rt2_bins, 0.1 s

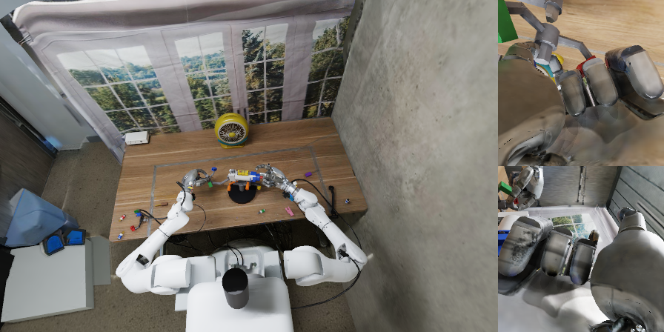R 484 -120 324, -14 87 48, -85 -35 40, 37, tips -39 -142 239, -37 -189 239, -11 -149 138, 8 -150 135, 27 -154 126. L 593 163 136, 33 -57 -75, 83 56 -6, 15, tips -50 155 230, -50 179 231, -27 152 133, -6 155 129, 17 164 122. Camera -182 -35 1406, 55 -3 -84, -7 -100 -1

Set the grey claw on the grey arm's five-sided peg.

0 128 128 128 128 128 128 147 128 128 128 128 128 128 128 128 128 128 128 128 128 128 128 128 128 126 128 128 128 255 128 128 128 128 128 128 128 128 128 128 128 128 128 128 128
